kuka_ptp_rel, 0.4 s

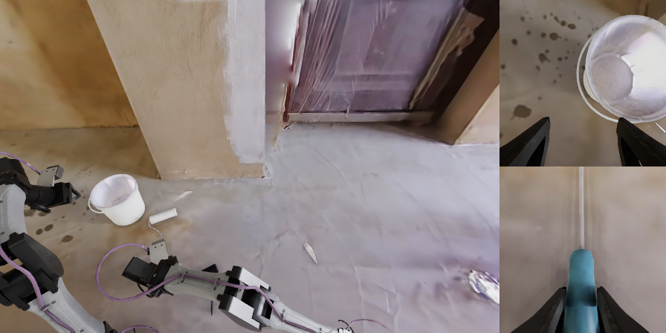R joints 72 153 132 -41 29 42, 266 244 27, 59 23 -77, 38 -93 1, 24. L joints 38 115 115 -63 20 21, 417 558 229, 55 -2 -84, 17 -98 13, 54. Camera -74 -69 878, 69 1 -72, -1 -100 -2

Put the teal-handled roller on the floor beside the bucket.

R: PTP_REL {A1 0.11, A2 -0.69, A3 -0.78, A4 0.48, A5 0.05, A6 0.12}
R: GRIP(62.4)
L: GRIP(53.6)
